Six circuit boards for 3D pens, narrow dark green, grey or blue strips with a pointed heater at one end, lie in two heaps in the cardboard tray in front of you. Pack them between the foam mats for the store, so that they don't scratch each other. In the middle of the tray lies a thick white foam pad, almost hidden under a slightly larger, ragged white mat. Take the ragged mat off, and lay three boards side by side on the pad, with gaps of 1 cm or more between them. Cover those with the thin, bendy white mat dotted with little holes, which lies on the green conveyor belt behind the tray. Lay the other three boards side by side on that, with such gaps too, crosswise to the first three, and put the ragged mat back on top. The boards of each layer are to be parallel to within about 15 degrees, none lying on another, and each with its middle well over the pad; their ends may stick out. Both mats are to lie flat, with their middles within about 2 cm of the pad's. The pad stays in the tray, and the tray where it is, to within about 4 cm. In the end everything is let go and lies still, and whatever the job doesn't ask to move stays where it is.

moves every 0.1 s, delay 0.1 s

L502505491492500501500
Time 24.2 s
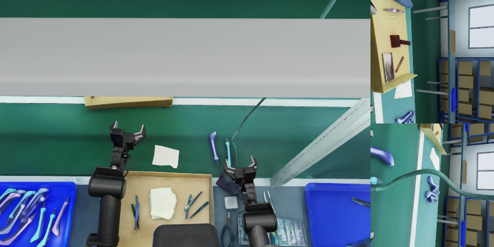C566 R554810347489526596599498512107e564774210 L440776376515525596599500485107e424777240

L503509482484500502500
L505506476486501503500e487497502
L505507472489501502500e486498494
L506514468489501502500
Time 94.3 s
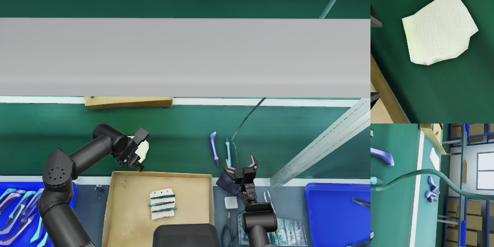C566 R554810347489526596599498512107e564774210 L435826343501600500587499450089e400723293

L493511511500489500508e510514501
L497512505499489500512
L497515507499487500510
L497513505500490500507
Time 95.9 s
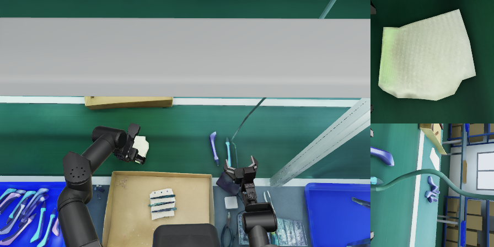C566 R554810347489526596599498512107e564774210 L431840350501600500596499472107e412733295

hold
L500507500
L500514500
L500519498
L499521498
L499517499
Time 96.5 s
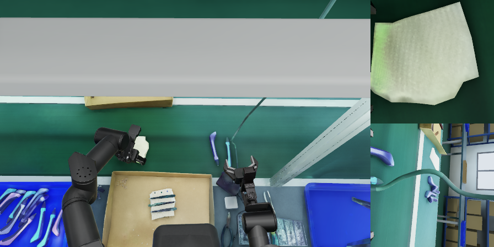C566 R554810347489526596599498512107e564774210 L432846350501600500596499472107e415735295

L499511499
L498505500500500501490
L499502499500500500490
L500500499500500500492
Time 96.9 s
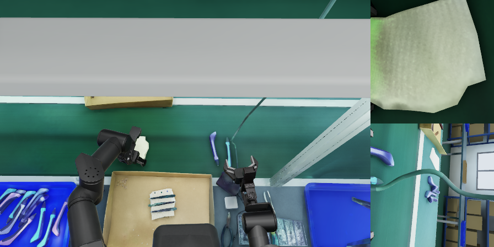C566 R554810347489526596599498512107e564774210 L431849350500600500596500472099e418737295

hold
hold
hold
L500500499500500500489
L500499499500500500489
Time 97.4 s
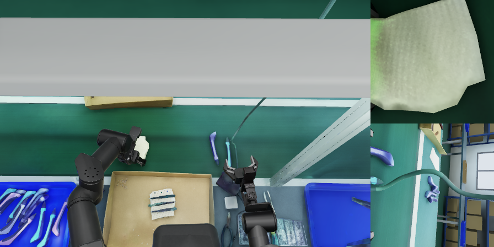C566 R554810347489526596599498512107e564774210 L432848350500600500596500472096e418737295

L499499499500500500482
L498499498500500500485
L498490497499500500487
L499481498499500500487
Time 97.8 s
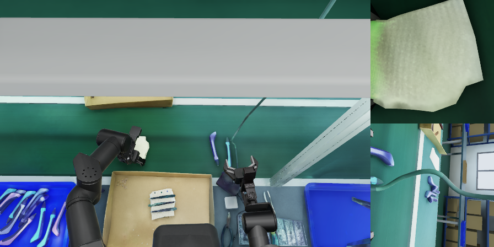C566 R554810347489526596599498512107e564774210 L431846349500600499596500471092e413734295

L502463501501499500487
L503451498
L511454485501499498490
L519462472501498498490
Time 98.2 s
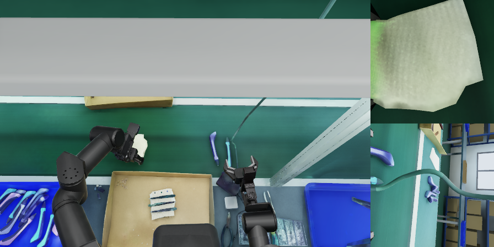C566 R554810347489526596599498512107e564774210 L434828344499600500597501474092e402730291

L521480465e471507477
L520494467e481512480
L521500466499499498490
L512500480
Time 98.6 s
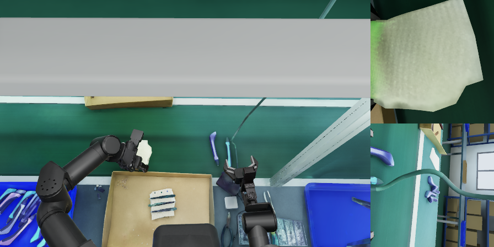C566 R554810347489526596599498512107e564774210 L440825332500600500597500475092e393731285

L511500480
L514499474
L518500466499499500490
L511500478
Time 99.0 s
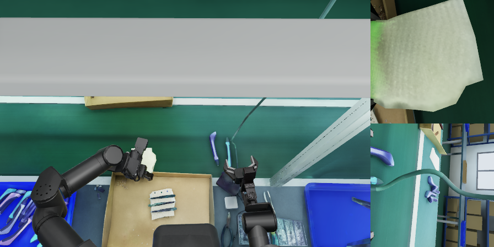C566 R554810347489526596599498512107e564774210 L446825322500600500597500477092e389733280

L511501478
L514500473
L518500465
L511500478
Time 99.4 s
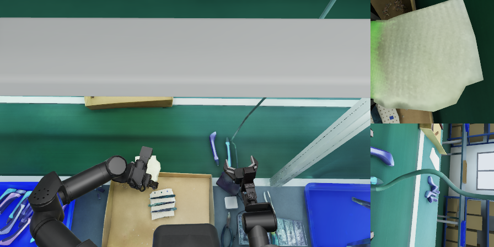C566 R554810347489526596599498512107e564774210 L452825312500600500597500477092e387735277

L510500478499499499490
L514500473e496510487
L518501465e497513487
L511500478
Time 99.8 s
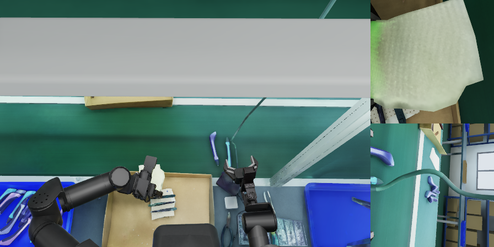C566 R554810347489526596599498512107e564774210 L457825302500600500598500478092e386738273

L510499479500499500490
L513499475
L519500465
L511501478
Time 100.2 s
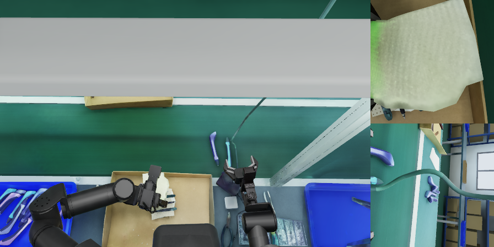C566 R554810347489526596599498512107e564774210 L462825293500600500598500480092e386741270

L511506480499500499490
L511510481
L512511476499499500490
L507507484
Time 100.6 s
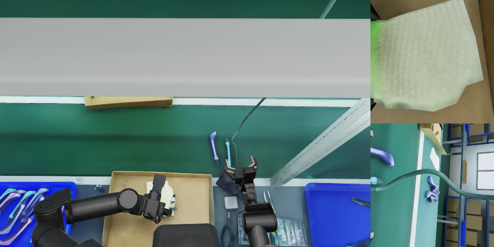C566 R554810347489526596599498512107e564774210 L466828286500600500598500481092e387744269

L505508490e503501503
L503511495e503500504
L501511497
L500509497
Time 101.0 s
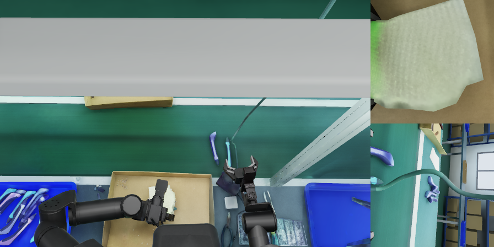C566 R554810347489526596599498512107e564774210 L467832283500600500598500481092e389746269

L501507496
L501505498
L501505499
L500507499
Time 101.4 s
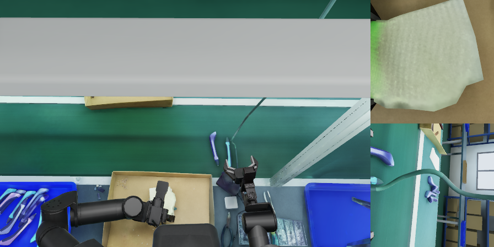C566 R554810347489526596599498512107e564774210 L468835282500600500598500481092e389747269

L500508499
L500504499
hold
hold
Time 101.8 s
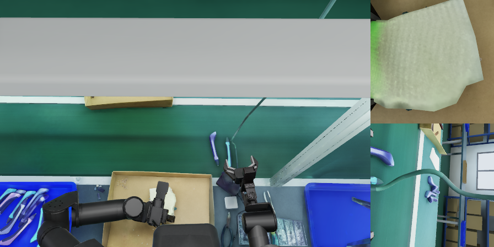C566 R554810347489526596599498512107e564774210 L468836282500600500598500481092e390748269

hold
L500500499500500500516
L500500499500500500516
L500500500500500500513
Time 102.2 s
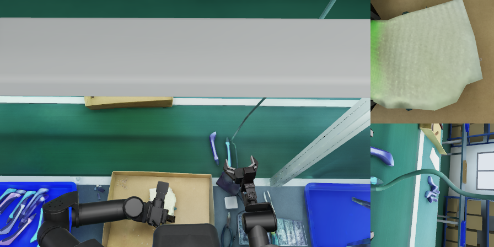C566 R554810347489526596599498512107e564774210 L468836282500600500598500481105e390748269

hold
hold
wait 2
L500493500
L500487500
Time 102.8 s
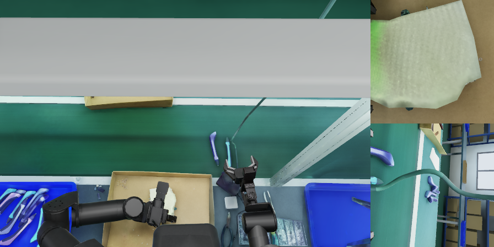C566 R554810347489526596599498512107e564774210 L468836281500600499598500481107e389747269

L500476501
L500468502
L501470503
L501476503
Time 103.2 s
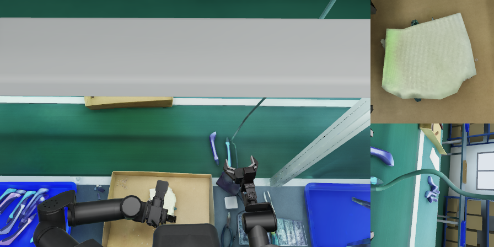C566 R554810347489526596599498512107e564774210 L468825281500600499598500481107e387745269

L500484502
L500489502
L499495502e498492506
L500498502e499493506
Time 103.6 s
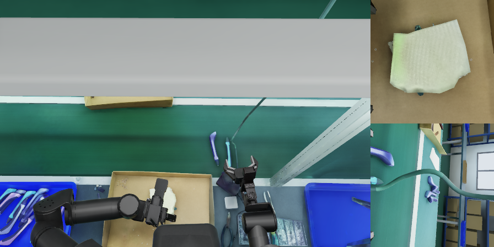C566 R554810347489526596599498512107e564774210 L468820281500600500598499481107e386742269

hold
hold
hold
hold
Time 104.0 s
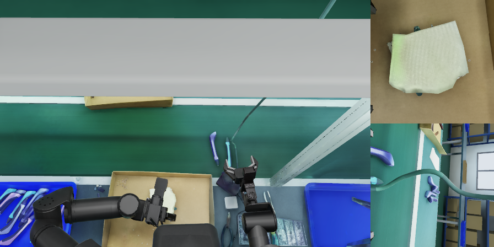C566 R554810347489526596599498512107e564774210 L468820282500600500598500481107e386741271

hold
hold
hold
hold
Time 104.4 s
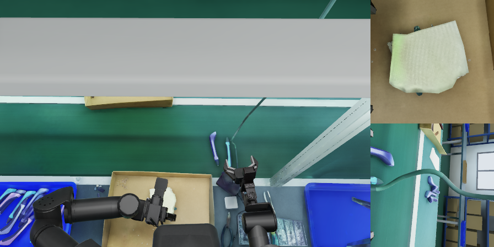C566 R554810347489526596599498512107e564774210 L468820282500600500598500481107e386741271

hold
hold
hold
hold
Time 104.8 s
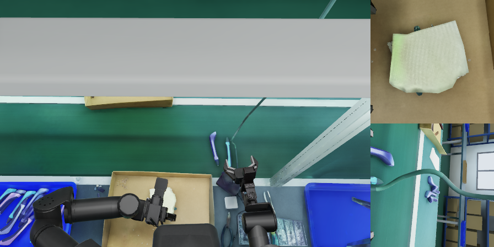C566 R554810347489526596599498512107e564774210 L468820282500600500598500481107e386741271

hold
hold
hold
hold
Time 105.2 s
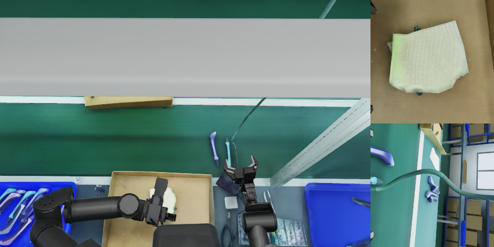C566 R554810347489526596599498512107e564774210 L468820282500600500598500481107e386741271

done
